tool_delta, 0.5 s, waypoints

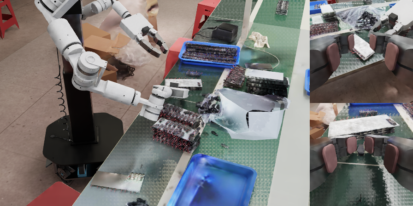R 131 1106 1747, 26 50 83, 95 2 -31, 20. L 41 958 1901, 67 46 -59, -67 4 -74, 48. Base. Camera 1131, 0 56 83, 100 0 0

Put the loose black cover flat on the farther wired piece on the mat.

R496499502500500500499 L500500500500500500499 B500500500
